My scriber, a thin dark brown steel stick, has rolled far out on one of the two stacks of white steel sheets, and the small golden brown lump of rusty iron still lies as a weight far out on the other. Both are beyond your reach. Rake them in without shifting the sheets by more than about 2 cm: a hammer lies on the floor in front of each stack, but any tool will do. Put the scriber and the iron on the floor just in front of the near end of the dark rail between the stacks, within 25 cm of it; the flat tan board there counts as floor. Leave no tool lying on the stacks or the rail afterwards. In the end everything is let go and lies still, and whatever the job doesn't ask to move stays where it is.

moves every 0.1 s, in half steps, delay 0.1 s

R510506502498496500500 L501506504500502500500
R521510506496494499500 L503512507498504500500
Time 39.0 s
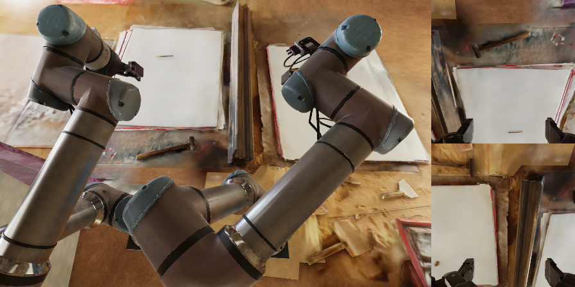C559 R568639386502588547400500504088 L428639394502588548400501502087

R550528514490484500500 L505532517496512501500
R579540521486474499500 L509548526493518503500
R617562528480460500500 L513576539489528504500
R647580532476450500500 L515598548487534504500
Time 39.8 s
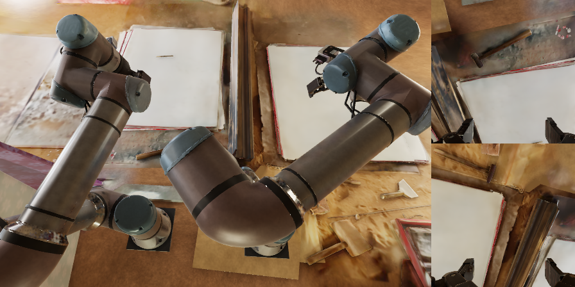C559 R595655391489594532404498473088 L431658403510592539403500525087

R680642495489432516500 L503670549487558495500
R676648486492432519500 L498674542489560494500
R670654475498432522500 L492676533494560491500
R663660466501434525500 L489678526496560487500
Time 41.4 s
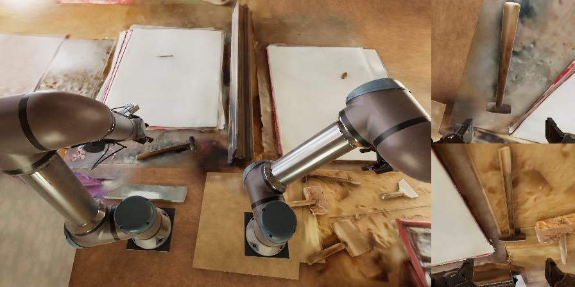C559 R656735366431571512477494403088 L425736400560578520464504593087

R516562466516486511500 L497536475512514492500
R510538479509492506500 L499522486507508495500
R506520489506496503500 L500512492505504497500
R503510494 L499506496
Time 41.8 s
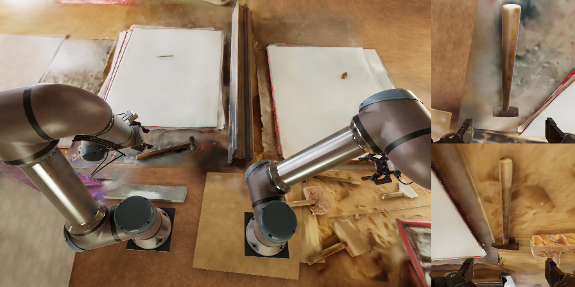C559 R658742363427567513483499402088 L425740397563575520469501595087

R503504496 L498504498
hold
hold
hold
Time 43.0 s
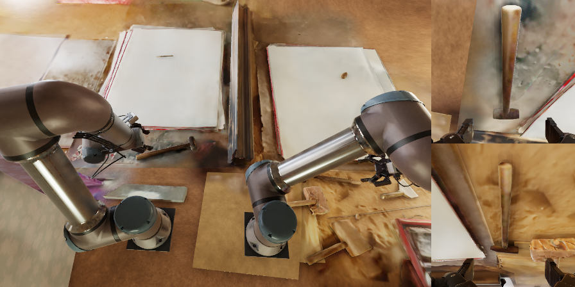C559 R658746362427567513483500401087 L425744398564574521469500595087

R484648511500498500469 L517648509500502500469
R484652509500498500478 L515652507500502500470
R486648510500498500480 L513648507500500500479
R489620506500500500494 L509618504500500500485
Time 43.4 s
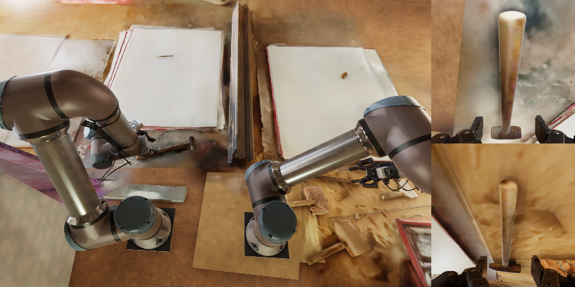C559 R657763363427567512484500401056 L427761398564574520470500595056

R491594504 L506592503
R493562503 L504560501
R496538501 L502536502
R496520501 L502520502
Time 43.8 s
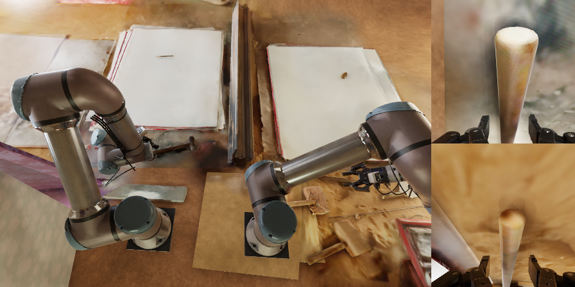C559 R656773364427567512484500401052 L428771399564574520470500595052

R496510501 L500510502
R496504501 L500504502
hold
hold
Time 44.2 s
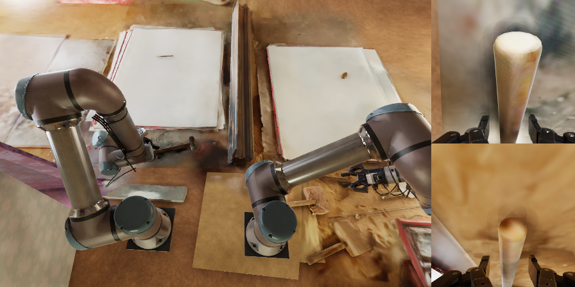C559 R656775364427567512484500401052 L428772399564574520470500595052

hold
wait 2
R502496500
R502496500
hold
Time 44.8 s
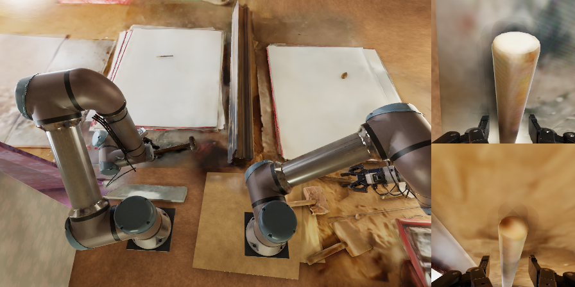C559 R655775364427567512484500401052 L427772399564574520470500595052

hold
hold
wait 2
R502502500500500500460 L500500500500500500460
R502502500500500500460 L500500500500500500460
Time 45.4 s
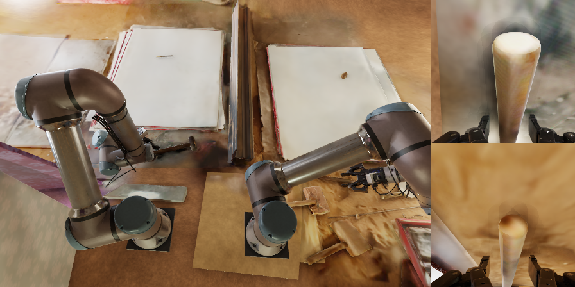C559 R655775364427567512484500401052 L427772399564574520470500595052

R502502500500500500460 L500500500500500500460
hold
R498502500500500502463 L500500500500500500460
R498502500500500502477 L500500500500500500469
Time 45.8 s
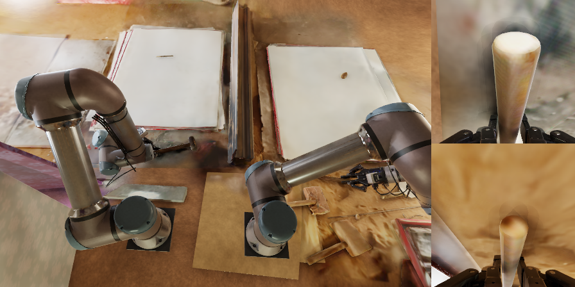C559 R656775364427567512484500401022 L427772399564574520470500595027

R498502500500500502478 L500500500500500500473
R498502500500500500478 L500500500500500500473
R498502500500500500478 L500500500500500500473
hold
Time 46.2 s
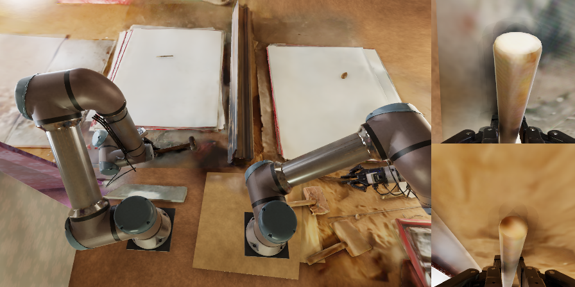C559 R656775364426567512484500401022 L427772399564574520470500595027

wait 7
R498492500 L502488500500500502490
R498480500 L502476500499500504490
R494450499 L508442501496500509490
R492418500 L511410504495500515490
R481390503 L525380507494500521490
R473370503 L537358511491500525490
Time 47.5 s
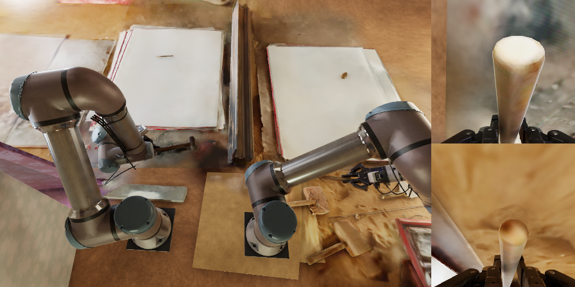C559 R655769364426567512484500401022 L428765399561577519470500595027

R466372506 L548360513493500525490
R460378505 L554368514494500523490
R466378506 L558380515494500519490
R474374507 L558390515495500517490
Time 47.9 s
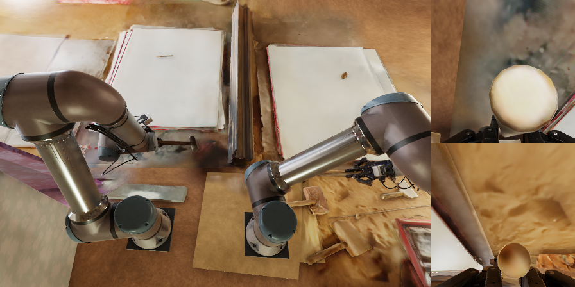C559 R652754365426567512484500401022 L434748401552584516470500595027

R489388526500508500490 L543388518496498511490
R502404545502516500490 L528382522499496508490
R518436587504530501490 L510402555502488502490
R534462620506544501490 L496422585504482501490
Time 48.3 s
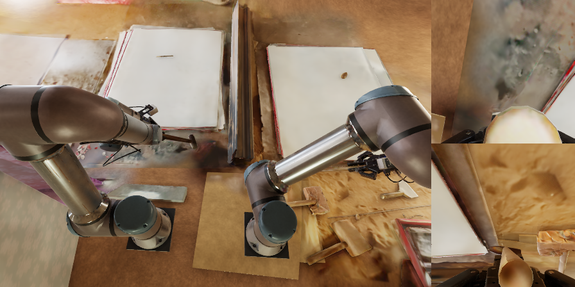C559 R650741368427566515480500402022 L439735403548586515469500595027

R546482657506556503490 L482452629507470497490
R555496681507566503490 L473474664507462495490
R561506697507572505490 L468492693509454494490
R565508706509574504490 L464500715509450494490
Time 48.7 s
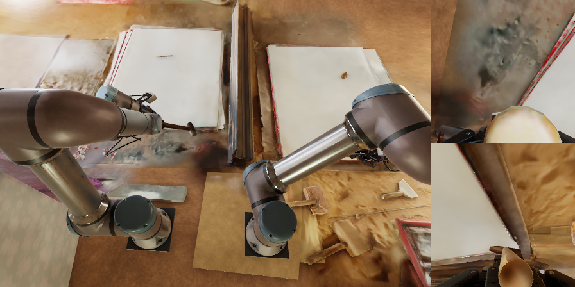C559 R656740387432565534457502410022 L437730419546585523457499590027

R566508710509576504490 L462504725511446494490
R566508712511576504490 L459506730512446492490
R566508712511576504490 L458508732512444492490
R564508711511576506490 L458508734512444492490
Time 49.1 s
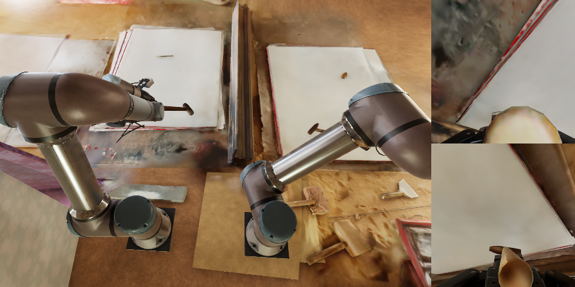C559 R665741413446563556431505428022 L432730446542583537438496579027

R562508711511576506490 L458508734512444492490
R562506711511576506490 L458508736512444492490
R560506711511576506490 L458508734512446492490
R560504711511576506490 L460506735512446492490
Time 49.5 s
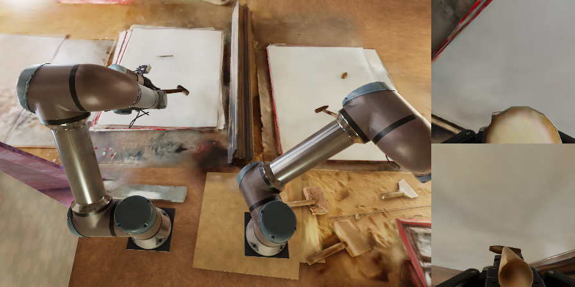C559 R673743438466560572411505454022 L427731474534580549421495562027

R562502711513578505490 L458506734512446492490
R562502711513578505490 L460506735512444492490
R562504711513578505490 L458506734511444494490
R564504711513578505490 L458508732511444494490
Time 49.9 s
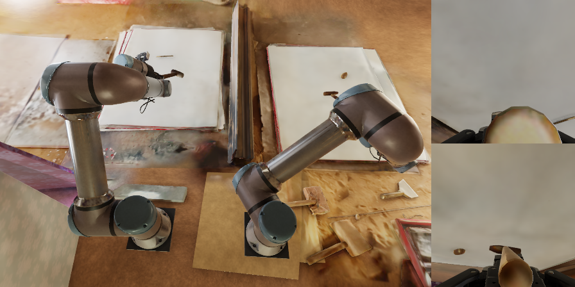C559 R681745463490558581401505485021 L422732502524577560409496542027

R564504711513578505490 L458508732511444494490
R566504710514578503490 L459508730512444492490
R565502706514578503490 L459508728512446492490
R564502701514576503490 L460508724512446492490
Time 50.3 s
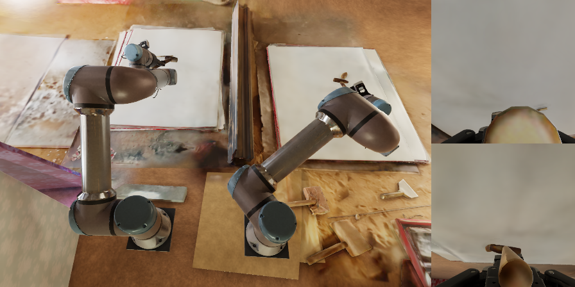C559 R689747489516554582402503517021 L417733530511574567402497520027

R555500673512566502490 L465506697509452494490
R546498647510556502490 L470506671509458496490
R535498618508546501490 L476504638507466495490
R528498599506538501490 L479504614507472497490
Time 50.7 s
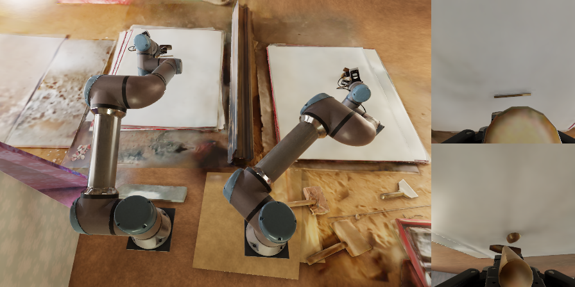C559 R696748509537551577410501543021 L413734553499571571400499500027

R520498569504526501490 L485502579505482497490
R512496543502516500490 L491502549502488498490
R506496523502508500490 L495502526502494498490
R504496511 L498502512
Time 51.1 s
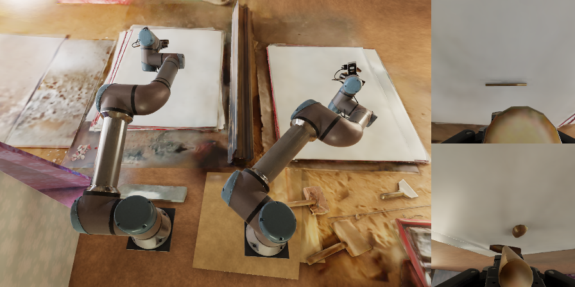C559 R699748517545551574415500552021 L411734562495570571400500493027

R501494504 L499500506
R502494502
R502494502
R500496500
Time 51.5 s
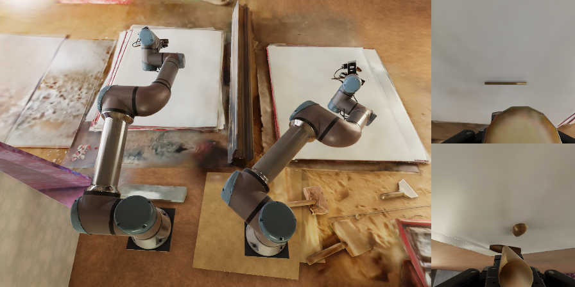C559 R699748518545550574415500553021 L411735563494569572400500492027

hold
hold
hold
R500510500 L500512498
R500516502 L503524496
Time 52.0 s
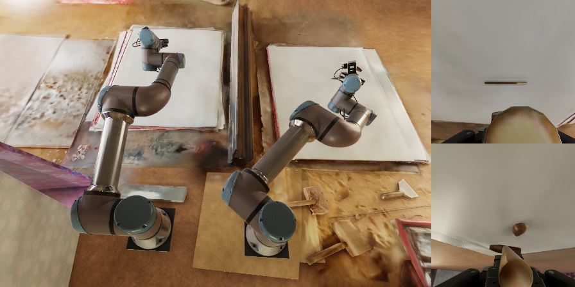C559 R699748517545550574415500553021 L411735563494569572400500492026

R499540504 L504554491
R497566504 L507582483500498500490
R494576499 L509594473
R491580492 L509598465
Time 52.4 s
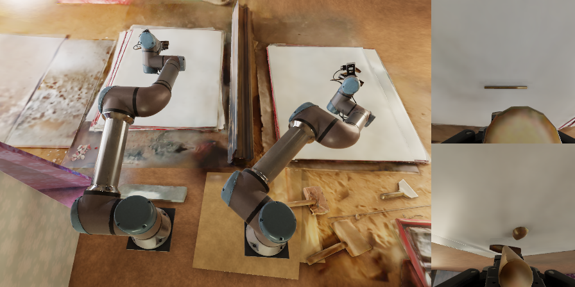C559 R698753518545550574415500552021 L412741562494569572400500492026

R485570485 L507600461506498501490
R476560477 L505600460512498502490
R458550464 L505602462520500502490
R444536453 L505602464524500502490
